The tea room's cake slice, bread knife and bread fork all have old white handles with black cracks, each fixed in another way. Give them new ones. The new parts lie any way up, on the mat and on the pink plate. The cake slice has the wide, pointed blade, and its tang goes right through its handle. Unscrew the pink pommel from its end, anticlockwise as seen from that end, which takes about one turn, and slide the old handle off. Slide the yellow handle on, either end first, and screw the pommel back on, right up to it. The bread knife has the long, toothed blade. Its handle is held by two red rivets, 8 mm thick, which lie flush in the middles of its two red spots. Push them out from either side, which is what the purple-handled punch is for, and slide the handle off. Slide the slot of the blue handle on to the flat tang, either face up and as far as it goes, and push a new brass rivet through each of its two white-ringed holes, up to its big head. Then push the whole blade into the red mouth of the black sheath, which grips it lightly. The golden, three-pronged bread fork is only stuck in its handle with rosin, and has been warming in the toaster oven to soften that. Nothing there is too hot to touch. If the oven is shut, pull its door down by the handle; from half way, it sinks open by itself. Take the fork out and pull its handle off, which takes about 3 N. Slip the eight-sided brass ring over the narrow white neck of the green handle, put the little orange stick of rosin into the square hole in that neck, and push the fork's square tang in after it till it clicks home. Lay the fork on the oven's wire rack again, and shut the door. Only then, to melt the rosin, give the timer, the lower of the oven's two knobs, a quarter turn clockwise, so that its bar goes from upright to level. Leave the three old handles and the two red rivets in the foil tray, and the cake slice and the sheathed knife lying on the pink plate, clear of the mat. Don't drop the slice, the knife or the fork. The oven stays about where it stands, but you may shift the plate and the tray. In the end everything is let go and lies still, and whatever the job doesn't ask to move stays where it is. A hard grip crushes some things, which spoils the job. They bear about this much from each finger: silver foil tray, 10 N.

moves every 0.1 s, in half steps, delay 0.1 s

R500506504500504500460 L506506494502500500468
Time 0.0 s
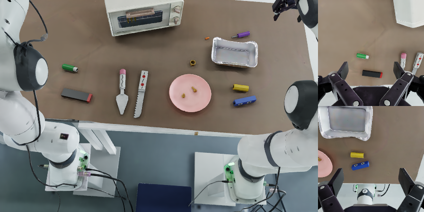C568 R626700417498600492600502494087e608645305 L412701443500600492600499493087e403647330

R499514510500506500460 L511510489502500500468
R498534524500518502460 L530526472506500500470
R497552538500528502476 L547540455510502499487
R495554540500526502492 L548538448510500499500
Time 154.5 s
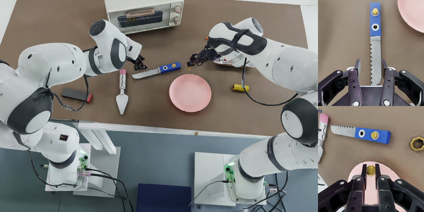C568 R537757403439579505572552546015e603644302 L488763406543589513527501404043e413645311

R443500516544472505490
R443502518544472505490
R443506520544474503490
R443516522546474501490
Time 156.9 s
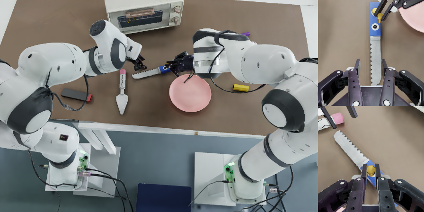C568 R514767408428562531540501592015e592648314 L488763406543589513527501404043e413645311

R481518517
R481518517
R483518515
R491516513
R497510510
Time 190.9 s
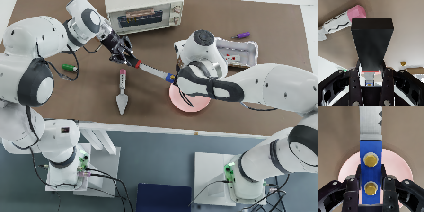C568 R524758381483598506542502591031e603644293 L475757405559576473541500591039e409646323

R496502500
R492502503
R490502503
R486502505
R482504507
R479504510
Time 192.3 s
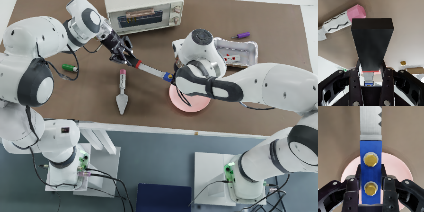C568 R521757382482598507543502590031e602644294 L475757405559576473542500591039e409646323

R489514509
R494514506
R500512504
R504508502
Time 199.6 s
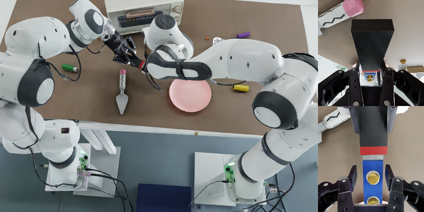C568 R493755397481598506543502590048e587649316 L484757402560575473541500591039e410646323

R551450486 L573510449500504502490
R561450486 L575510449
R577450486 L580512446
R589452486 L582512446502504502490
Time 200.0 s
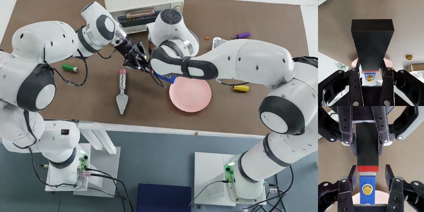C568 R498750397481598506543503590048e590647311 L493757397560575472542500591039e412646322

R595456485 L582512446
R601458485 L582512446
R605460482 L582514448
R605460482 L583516450500504502490
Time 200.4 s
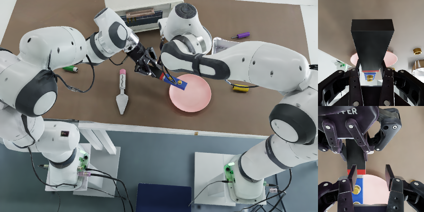C568 R511744397481598506543502590048e596645304 L506757389559575472543500590039e414646321

R605460482 L587518450
R605460482 L591518451
R603460483 L595516453498504498490
R603460483 L595518457498504496490
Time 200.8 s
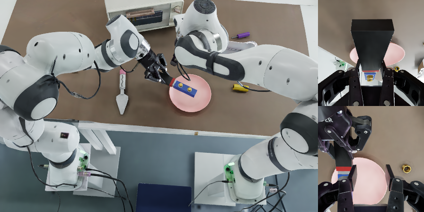C568 R525739398482598506543502590048e601644297 L516759382558577472544500590039e416646321

R603460481 L593518461498504496490
R603460481 L590520463498504496490
R597462481 L580528470
R587466482 L566532475
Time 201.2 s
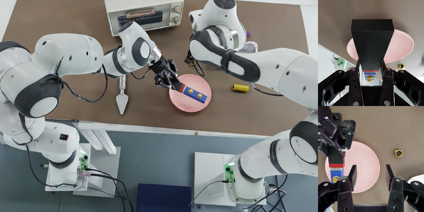C568 R540734398482598506543502590048e606644290 L527760376558576472545499589039e418647325

R575470483 L555534482
R557476482 L543530487
R543482483 L535532491
R533486484 L530534494
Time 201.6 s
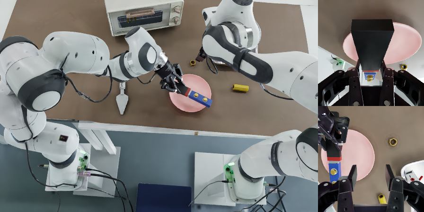C568 R548731398482598507543502590048e609644285 L532764374558576471545500589039e420649329

R527488484 L526534494
R525488484 L526532494
R521490484 L524524494500506498490
R517490485 L524522494502506498490
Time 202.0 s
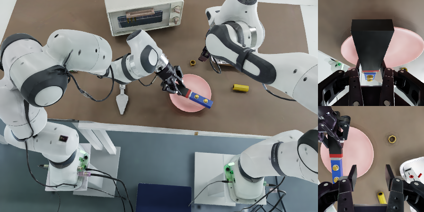C568 R550731397481598507543502590048e610644284 L532768374558576471544501590039e421650332

R515492485 L522522494502508498490
R515492487 L520526495502508498490
R515492487 L518524495502508498490
R515492487 L518522497504508498490
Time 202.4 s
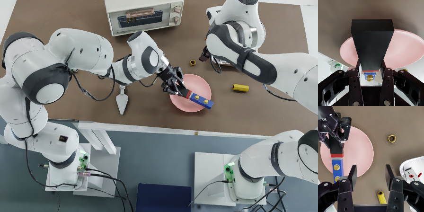C568 R550730397482598506543502590048e610644283 L533770373558576470543502590039e421651334

R513492489 L518520497504508496490
R509494491 L518516497504508496490
R506498496 L518514495504508496490
L518510495504508496490
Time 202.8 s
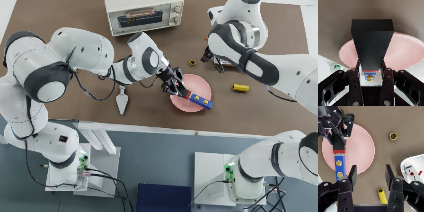C568 R552729395482598505542503591048e610645282 L533771374558576471544501590039e422651335

L518510495504508496490
R500502504 L518508495504508496514
R500502504 L518508495504508496514
R500502504 L516508495502506498514
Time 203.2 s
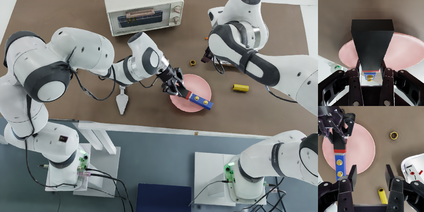C568 R552729395482598505542503591048e611645282 L533771373558576470545500589045e422651336

R500500504 L512508497500504498508
R500502504 L504510498
R500502504 L498510500
R498500504 L496508500
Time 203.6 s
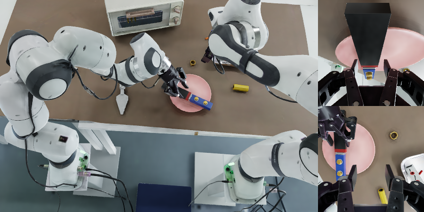C568 R552729395482598505542503591048e611645282 L536772373559575469547499588053e423652338

R498500504 L496502500
R498500504 L496500500
R498500504 L496498500
R498500504 L494498500
R498500504 L494498500
R498500504 L496498500
R498500504 L496498500
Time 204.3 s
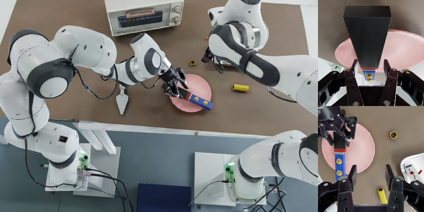C568 R552729395482598506542502591048e611645282 L535772373559575469547499588053e423653338

R498500504 L496498500
R498500504 L496498500
R498500504 L496498500
R498500504 L496498500
R498500504 L496498500
R498500504 L496498500
R498500504 L496498500
R498502502 L496498500
L496498500
L496500500
L496500498
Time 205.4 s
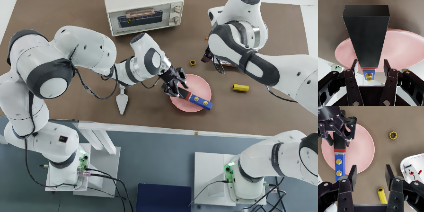C568 R552730396482598505542502591048e610645282 L535772373559575470547499588053e423652338

L496502498
L496502498
L496502498
hold
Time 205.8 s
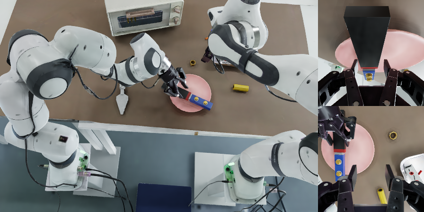C568 R552730396482598505542502591048e610645282 L535772373559575470547499589053e423652338

hold
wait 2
R500498500492544503500 L498494500
R500500500486586505500 L496488500
R500500500480620507500 L484470507500500500489
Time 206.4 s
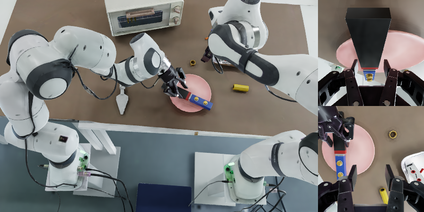C568 R552730396483598506557505582048e610645282 L535772373559575469547500588053e422652337

R498500498476632508500 L475452510502502502489
R496498496477638512500 L459438513506504504490
R494498494475642514500 L447428514512508505500
R493498490473642516500 L432432509521516507500
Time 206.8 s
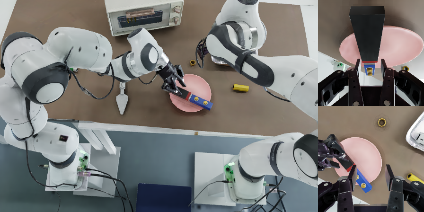C568 R553730397485598508596513524048e606645281 L531764375557576469549499587042e420649330

R495498490473642516500 L420440506527522510500
R495496486473642516500 L412454502533528512500
R495494486473642516500 L406464501537532513500
R495494484473642516500 L402478501537538513500
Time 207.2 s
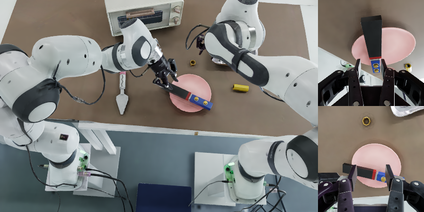C568 R553731397485598509585518451048e602645280 L519757376548583474559491581042e417646317

R495492482473642514500 L400488501537540513500
R497492482473642514500 L398496501535544514500
R497490480475642514500 L400502501535544514500
R497490480481600511500 L430502501525534508500
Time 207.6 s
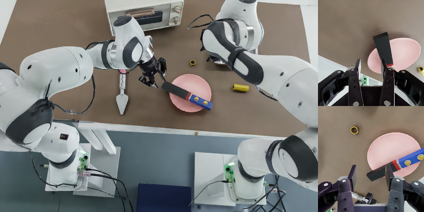C568 R552731398485599508527512404048e598645280 L503756377536591480574485566042e414645304

R498488478483600511500 L432502501523534508500
R498488478481610511500 L426502501525538510500
R500486476485586509500 L444500502519532507500
R500486476485594509500 L436500503521536509500
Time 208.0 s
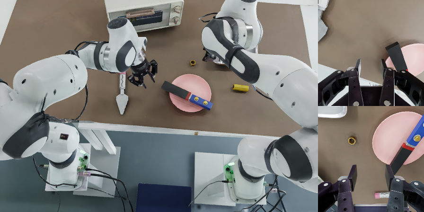C568 R552731398485599507475503403048e595646280 L492757377527595485583485553042e413645296

R500486476483608509500 L428500503521540513500
R500488476485586509500 L446498502517534509500
R498488478491554509500 L440504502519536511500
R499488480495526508500 L432510503519540513500
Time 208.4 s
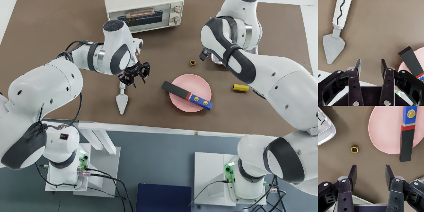C568 R552731398485599507436496423048e593646279 L482758377518598490591487540042e412646290

R495488484493522517500 L422524504521548517500
R489490489492522523500 L420534504521550519500
R488490495488526531500 L426540505519548519500
R486492499486528535500 L438542508519546517500
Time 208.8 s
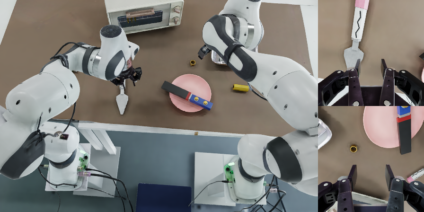C568 R550730399477597507429488431048e592646279 L469763377505600495598496520042e411647286

R490496497488522529500 L465532509515536509500
R486500499486522531500 L482522507512528505500
R480502503482524535500 L492514507510522503500
R478502508481526539500 L503506508508518501500
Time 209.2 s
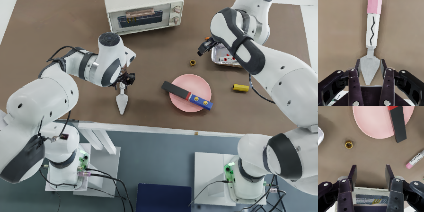C568 R549728400464593506424475441048e593646281 L462767377499600499600501509042e411648284

R479502512477528542500 L509502507508516499500
R479502512475528542500 L513498509506514498500
R477500512473526542500 L513498509506514498500
R475496512475524540500 L513496509506512498500
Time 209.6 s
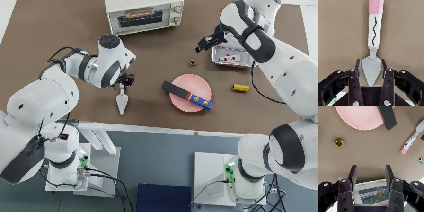C568 R547729403448585503423455455048e595645285 L461768377498600499600502507042e411648284

R477494510477520538500 L513496509506512498500
R477490510478518534500 L512498505504510498500
R479488510480516531500 L508498503502506498500
R477486510480514531500 L506500502
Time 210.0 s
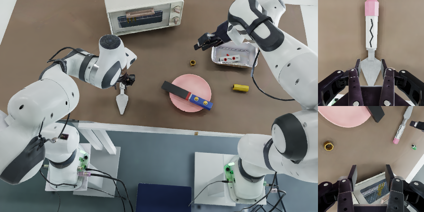C568 R545730406436577501426440469048e597644290 L462768378499600502600501502042e411648284

R480484507484510527500 L504500500
R482484507486508523500
R484484505489506519500
R484484503493504515500
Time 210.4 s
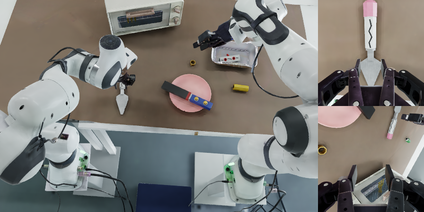C568 R544730407430572500430432477048e598644293 L463768378499600502600501502042e411648283

R486484499495502512500
R488482499497500510500
R488482497497500510500
R490482497497500510500
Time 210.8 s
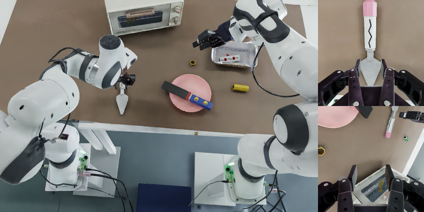C568 R543729407429570500431430479048e599644294 L463768378499600502600501502042e411648283

R492488499499500508500
R496492500
hold
hold
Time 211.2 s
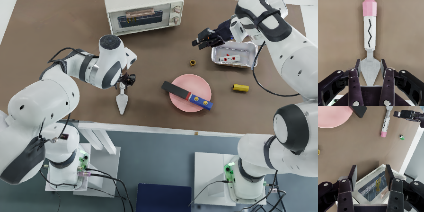C568 R542727407426568499434428480048e599644294 L463768378500600502600500502042e411648283

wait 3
L500504500
L500506500
L498520500
L496532500
L496544502
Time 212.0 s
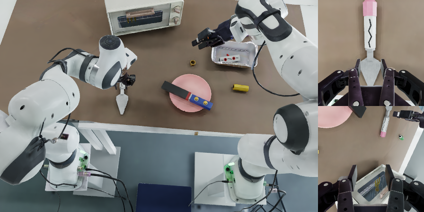C568 R542727407426568499434428479048e599644294 L462769378499600502600501502042e412648284

L498552502
L504544502
L508542501
L510538501
